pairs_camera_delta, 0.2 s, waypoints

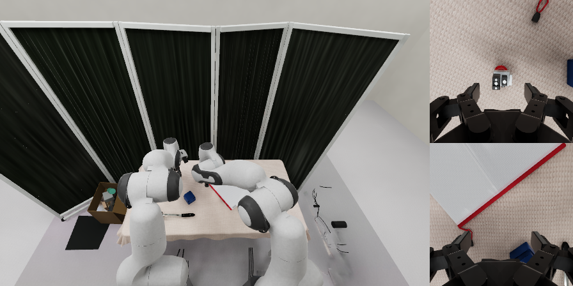R -51 245 1182, -2 70 72, 1 72 -70, 83. L -266 215 1268, -2 70 71, 51 62 -59, 64. Camera 1158, 2 -70 -71

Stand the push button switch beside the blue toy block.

R: position x=+0 y=+0 z=+0 grip=+1 | L: position x=+1 y=+6 z=+8 rotation rx=+0.1 ry=+0.4 rz=+0.3
